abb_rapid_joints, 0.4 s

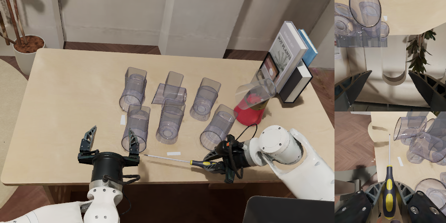R joints -63 -54 51 -97 -7 32 62, 424 -41 59, 17 56 -81, 98 -10 14, 24. L joints 60 -15 -6 -126 138 30 -66, 420 249 201, 100 6 0, -6 100 1, 83. Camera -27 188 851, 63 -10 -77, 2 -99 14
T_ROB_R: MoveAbsJ [-63.1,-53.7,51.0,-97.2,-6.6,32.3,61.7], vmax, fine, tool0;
T_ROB_R: g_MoveTo 24.0;
T_ROB_L: MoveAbsJ [60.2,-15.2,-5.6,-126.2,137.6,29.9,-66.0], vmax, fine, tool0;
T_ROB_L: g_MoveTo 82.9;

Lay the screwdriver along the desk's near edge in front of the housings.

T_ROB_R: MoveAbsJ [-57.8,-57.9,46.8,-88.3,-8.0,24.2,65.1], vmax, fine, tool0;
T_ROB_R: g_MoveTo 0.0;
T_ROB_L: g_MoveTo 83.9;
